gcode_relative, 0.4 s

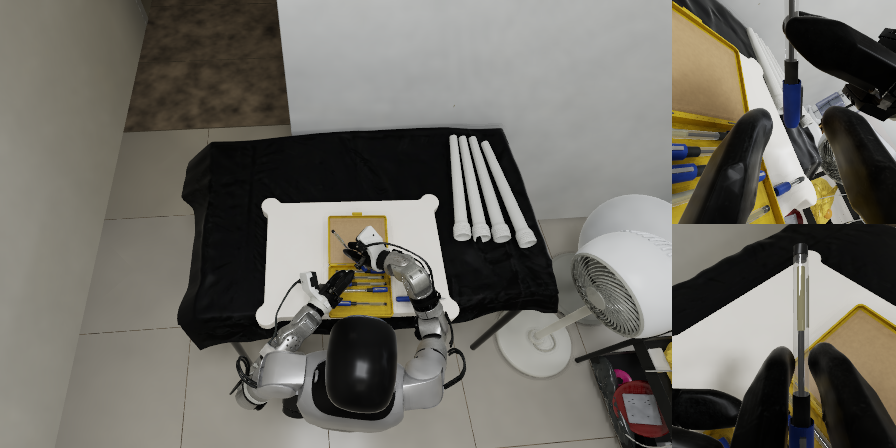R 335 28 195, 43 77 -48, 85 -52 -8, 7. L 276 30 168, 83 -55 -1, -31 -48 82, 28. Camera -119 39 1155, 48 3 -88, 10 -100 2

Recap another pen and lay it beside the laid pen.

T1 G91 G1 X0.0 Y0.0 Z-0.3 A0.0 B0.0 C0.0 S0.0
T2 G91 G1 X4.5 Y-3.4 Z-1.5 A0.1 B0.1 C0.1 S29.1
